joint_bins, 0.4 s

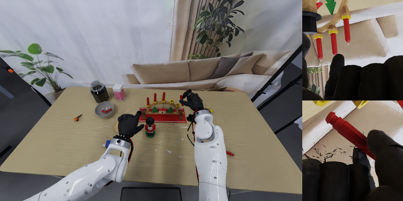R joints -88 -96 103 -94 -56 -12 9, 561 -189 210, 56 82 -13, -83 56 -6, 13, tips 15 -137 198, 21 -148 187, -4 -128 129, 4 -129 100, 23 -132 101. L joints 86 -51 -36 -116 68 46 12, 417 48 200, 50 -56 -66, 85 19 49, 40, tips -22 133 198, -8 179 191, -21 138 96, -6 135 87, 10 128 81. Camera 90 -17 708, 67 1 -74, 1 -100 -1

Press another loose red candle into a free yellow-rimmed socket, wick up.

139 115 123 146 143 124 102 0 128 128 128 128 128 128 128 128 128 128 128 128 128 128 128 149 112 106 142 91 107 153 84 131 132 127 130 124 126 128 128 128 128 128 128 128 128 128
